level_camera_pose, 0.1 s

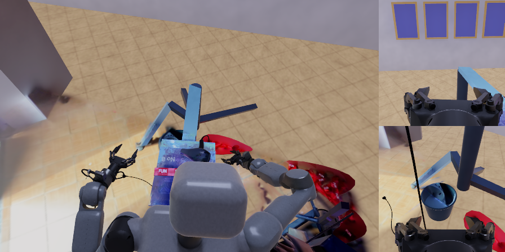R 253 1392 699, -49 66 57, 76 1 65, 89. L -302 994 542, 32 23 92, 95 -1 -32, 89. Camera 1193, 0 83 56, 100 0 0
R563848425451566557576501565089 L424749386532523592595499468089

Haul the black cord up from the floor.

R547858425448564556573500568089
